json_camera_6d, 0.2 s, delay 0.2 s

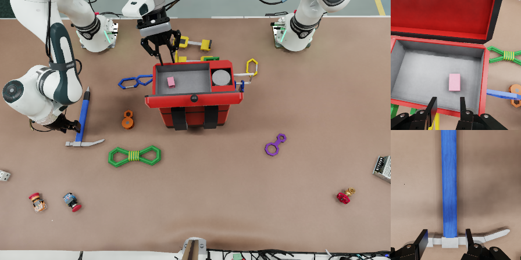R -548 3 1027, 1 33 94, 100 0 -1, 58. L -99 -245 816, 17 69 70, -97 23 2, 37. Camera 1039, -2 -33 -94
{"right": {"position": [-0.548, 0.003, 1.027], "rotation": [0.003, -0.943, 0.332, 1.000, -0.002, -0.012], "gripper": 0.058}, "left": {"position": [-0.099, -0.245, 0.816], "rotation": [0.147, 0.685, -0.714, -0.974, 0.227, 0.017], "gripper": 0.037}}

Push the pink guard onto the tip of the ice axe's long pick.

{"right": {"position": [-0.548, 0.004, 1.026], "rotation": [0.006, -0.944, 0.330, 1.000, 0.000, -0.019], "gripper": 0.058}, "left": {"position": [-0.096, -0.241, 0.813], "rotation": [0.153, 0.634, -0.758, -0.982, 0.186, -0.042], "gripper": 0.037}}
